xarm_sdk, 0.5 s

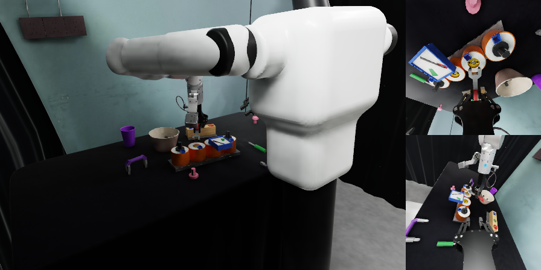R 437 -173 173, 17 87 -46, 91 4 42, 29. L 492 28 107, 27 -17 -95, 55 84 0, 14. Camera -438 532 525, 80 -46 -39, -50 -87 -1
right.set_servo_cartesian([437.0, -173.0, 173.4, 137.2, -51.6, 128.5])
right.set_gripper_position(341)
left.set_servo_cartesian([492.4, 27.6, 107.5, 179.8, 18.6, 146.6])
left.set_gripper_position(163)

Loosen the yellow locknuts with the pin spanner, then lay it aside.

right.set_servo_cartesian([437.1, -173.0, 173.5, 137.1, -51.6, 128.6])
right.set_gripper_position(354)
left.set_servo_cartesian([490.9, 27.7, 95.3, 179.7, 18.1, 146.5])
left.set_gripper_position(0)
